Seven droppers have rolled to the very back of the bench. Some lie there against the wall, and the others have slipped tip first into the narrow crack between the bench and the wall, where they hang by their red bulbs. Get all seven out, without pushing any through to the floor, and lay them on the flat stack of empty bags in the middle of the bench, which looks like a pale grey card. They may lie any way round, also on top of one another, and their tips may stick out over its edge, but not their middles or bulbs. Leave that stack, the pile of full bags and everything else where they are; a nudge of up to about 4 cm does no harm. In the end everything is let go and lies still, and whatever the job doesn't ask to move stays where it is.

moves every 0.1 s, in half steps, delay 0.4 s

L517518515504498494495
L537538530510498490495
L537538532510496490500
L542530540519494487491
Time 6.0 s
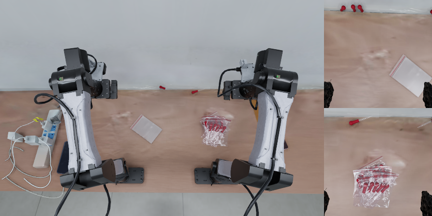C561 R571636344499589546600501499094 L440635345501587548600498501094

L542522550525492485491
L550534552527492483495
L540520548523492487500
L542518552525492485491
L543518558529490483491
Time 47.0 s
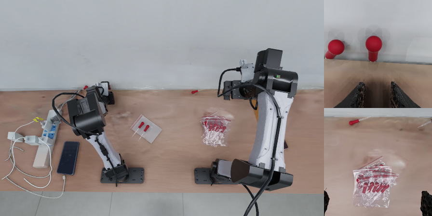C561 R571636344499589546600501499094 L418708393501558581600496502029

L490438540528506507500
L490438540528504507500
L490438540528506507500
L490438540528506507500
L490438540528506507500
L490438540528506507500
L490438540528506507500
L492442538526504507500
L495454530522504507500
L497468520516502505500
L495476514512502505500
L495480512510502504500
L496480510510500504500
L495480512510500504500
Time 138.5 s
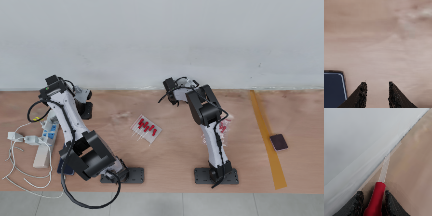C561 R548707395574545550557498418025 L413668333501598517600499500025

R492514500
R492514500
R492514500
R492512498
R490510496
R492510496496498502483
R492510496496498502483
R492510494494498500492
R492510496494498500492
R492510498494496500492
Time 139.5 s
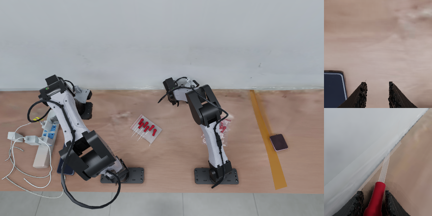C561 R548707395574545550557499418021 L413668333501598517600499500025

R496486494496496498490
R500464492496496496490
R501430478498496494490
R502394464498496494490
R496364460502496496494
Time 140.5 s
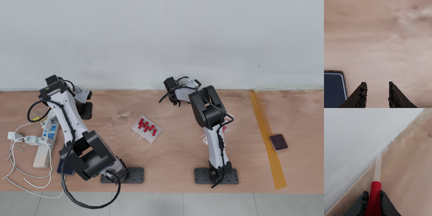C561 R549699391574547549557496418014 L413668333501598517600499500025

R500456490506500494490
R500456492506500494490
R498456492508500494490
R498456492508500494490
R498456492508500494490
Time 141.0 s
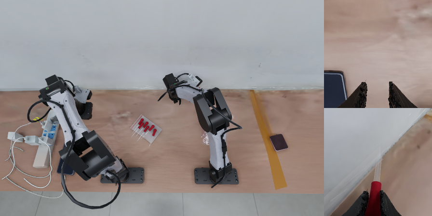C561 R548691388573547549558495419014 L413668333501598517600499500025

R498454492508500494490
R498454492508500494490
R500456492508502494490
R502456494508502494490
R502456494508502494490
R500456496508502494490
R500456496510502496490
R500456498510502496490
R500456498510502496490
R500456498510502496490
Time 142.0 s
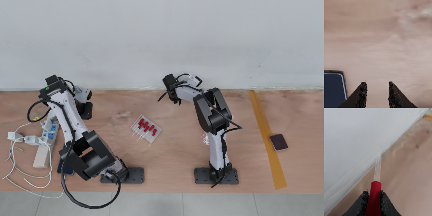C561 R548691387573547549558494419014 L413668333501598517600499500025

R500456500510502496490
R500456500510500496490
R498454500512500497490
R498454500512500497490
R500456500512502497490
R498456500512502497490
R477452481508496498490
R456448462506490500490
R436446445504484504490
R433446435502482506490
R437452435500484506490
R443460433498486506490
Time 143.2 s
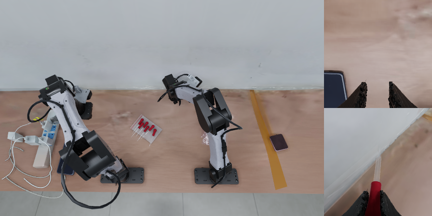C561 R547691386573547549559494419014 L413668333501598517600499500025

R443466431498486508490
R445468429496486508490
R443466431496486508490
R443466431496486508490
R445468431496486508490
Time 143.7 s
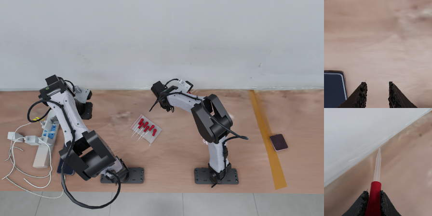C561 R532686375564551558569495428014 L413668333501598517600499500025

R445468431496486508490
R443466431498486508490
R443466433498486510490
R441466435498486510490
R441464437497486512490
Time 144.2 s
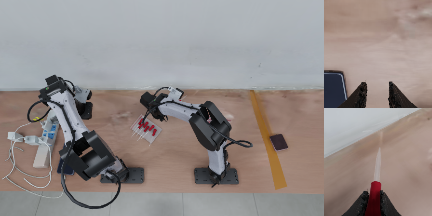C561 R518685363554558562578494438014 L413668333501598517600499500025

R439462441497486512490
R437466441499488512490
R435470441499488512490
R442478445500490510490
R448494450500494506490
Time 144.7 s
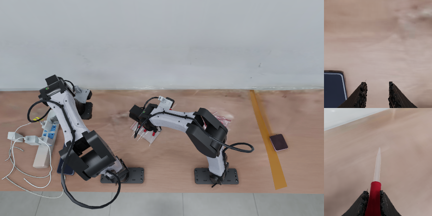C561 R505686349544563564585493448014 L413668333501598517600499500025

R458506456
R464512462500500500490
R475508471
R481502477
R483498483
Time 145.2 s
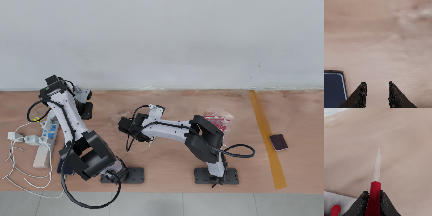C561 R493685338533567566590499456014 L413668333501598517600499500025

R485498485
R487498485
R489496485
R489496487
R489496487
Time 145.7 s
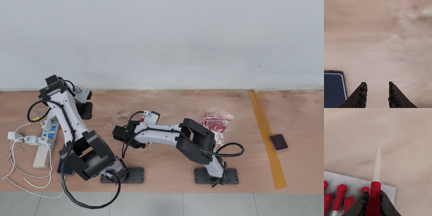C561 R487690333532568565590499456014 L413668333501598517600499500025

R489496487
R492492490
R496488494
R498486496
R498486498
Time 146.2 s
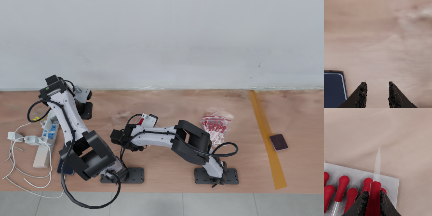C561 R485692331532568565590500456014 L413668333501598517600499500025

R498486498
R500486498
R500486498
R500486498
R500486498
R500486498
R500486498
R500488498
R502492498
R502494500
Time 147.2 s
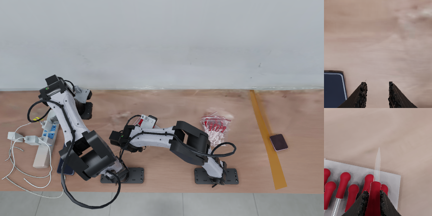C561 R484693330532569565589500455014 L413668333501598517600499500025

R502496502
R500496504
R500496504
R500496504
R500496504
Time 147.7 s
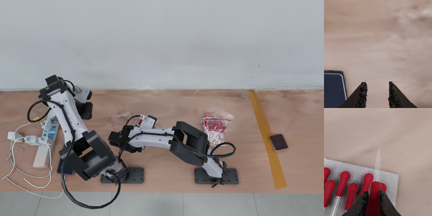C561 R484692329534568565590498455014 L413668333501598517600499500025

R500496504
R500496504
R500496504
R500496504
R500496504
R500496504
R500498504
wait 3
R498516502498500500490
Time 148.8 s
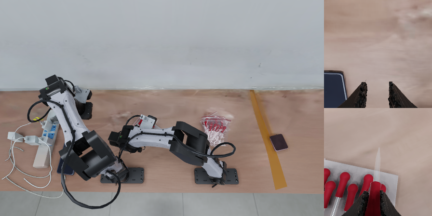C561 R484691330534568566590498456014 L413668333501598517600499500025

R498530502496502500490
R498534502
R498538502
R498536502496504506490
R498538502496504506490
R502540502496504504490
R504538500494504502490
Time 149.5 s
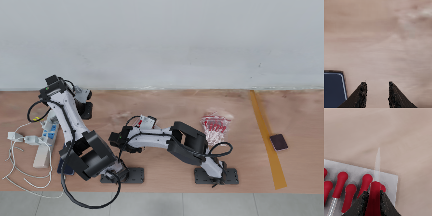C561 R484694330535567566590496456014 L413668333501598517600499500025

R506538498494504502490
R504536498496504504490
R504540496496502504490
R506536498494502504490
R506530498494504504490
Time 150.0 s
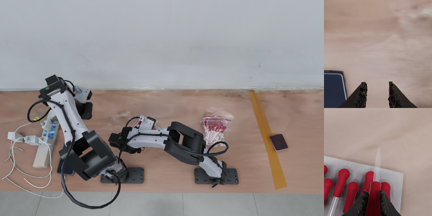C561 R483697330535567566590497456014 L413668333501598517600499500025

R504524498494504504490
R504522496494502502490
R504522496494502502490
R504522498494502502490
R504522498494502502490
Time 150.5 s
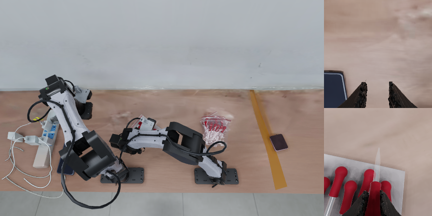C561 R484699330534567566590498456014 L413668333501598517600499500025

R504522498494502502490
R504522498494502502490
R504522498494502502490
R504520496494502502490
R504516496
R502508498
R502506500
R504504500
R504504500
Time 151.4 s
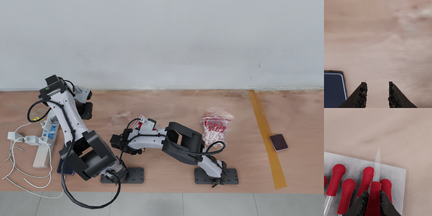C561 R484701330534568565589498455014 L413668333501598517600499500025

R504504500
R504504500
R504504500
R504504500
R504502500
R504502500
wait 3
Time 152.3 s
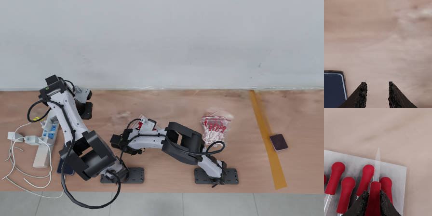C561 R484702330534569565589498455014 L413668333501598517600499500025

hold
R504502500498502500514
R502502500498502500513
R502502500500500500510
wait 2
R496496500
R494464500
R494432500
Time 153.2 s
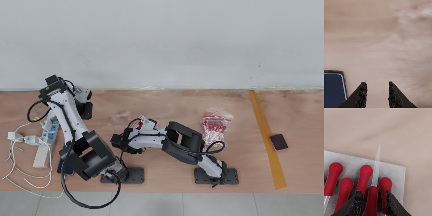C561 R484702330534569564589497454026 L413668333501598517600499500025

R504388498494494502500
R514350499486488505500
R536350498474480507500
R554366499466474506500
R564398495458468504500
R571428487454462500500
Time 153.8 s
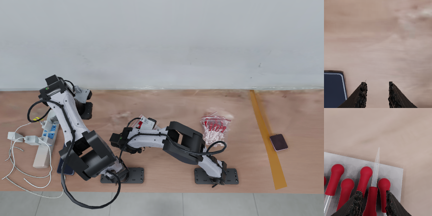C561 R484698330534570563589496455026 L413668333501598517600499500025

R571444483450460498500
R567446481450458500500
R563442479452456504500
R563438477452456506500
R555436475455456510500
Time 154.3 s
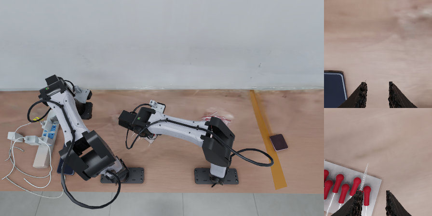C561 R494677332522584550594495467026 L413668333501598517600499500025

R547432476457458512500
R525442477471466513500
R509454476483474511500
R499466476494482510500
R495466482500488510500
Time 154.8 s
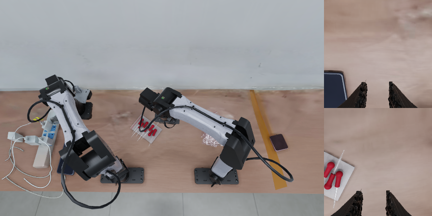C561 R508670332514596526598489486026 L413668333501598517600499500025

R493464488504492510500
R494464490504492510500
R494464490504494510500
R494464490506494510500
R494464490506494510500
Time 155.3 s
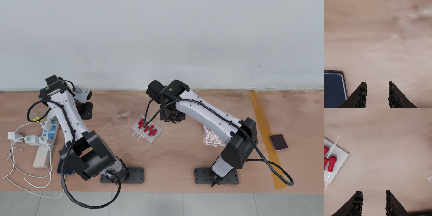C561 R511668331511598516599489497026 L413668333501598517600499500025

R494464492506496510500
R494464492506496510500
R494464492506496510500
R494464492506496510500
R494466492506496510500
R494466492506496510500
R496468494506496508500
R494472496504496508500
R494474498504496506500
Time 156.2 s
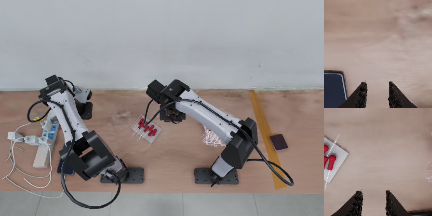C561 R511668331511598515599490497026 L413668333501598517600499500025

R494476498504496506500
R494476498504496506500
R494478498504498506500
R494478498504498506500
R494478498504498506500
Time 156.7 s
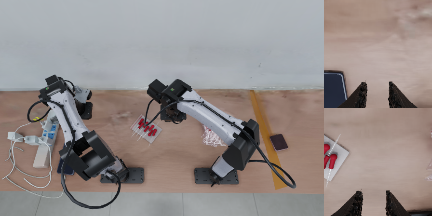C561 R511666330510598516600491498026 L413668333501598517600499500025

R494478498504498506500
R494478498504498506500
R494480498504498506500
R496486496
R498492496
R498496496
R496498498
R496498498
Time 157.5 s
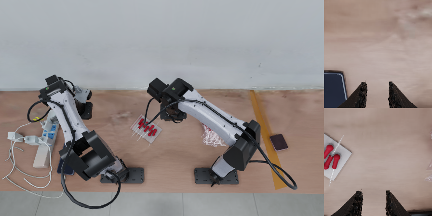C561 R511664331508598517600493498026 L413668333501598517600499500025

R496498498
R496498498
R496498498
R496498498
R496498498
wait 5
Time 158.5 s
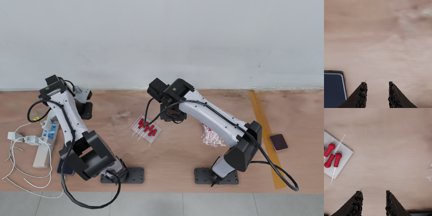C561 R510664330507598518600493498026 L413668333501598517600499500025

done
